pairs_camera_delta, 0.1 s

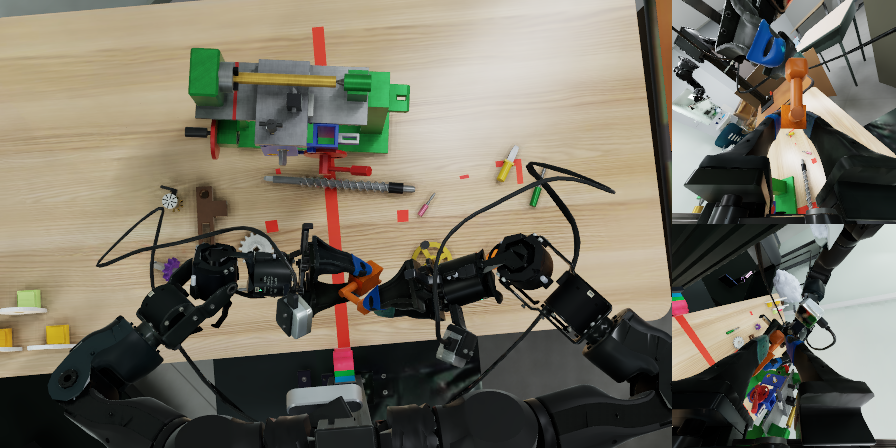R 47 104 1122, -89 29 35, -42 -27 -86, 20. L 38 72 1172, 100 4 9, -9 79 60, 25. Camera 1470, 0 -8 -100

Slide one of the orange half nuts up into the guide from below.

R: position x=+0 y=+0 z=+1 rotation rx=-0.5 ry=+0.0 rz=-0.1 grip=-20 | L: position x=+0 y=-1 z=+1 rotation rx=-0.3 ry=-0.3 rz=+0.2 grip=-25
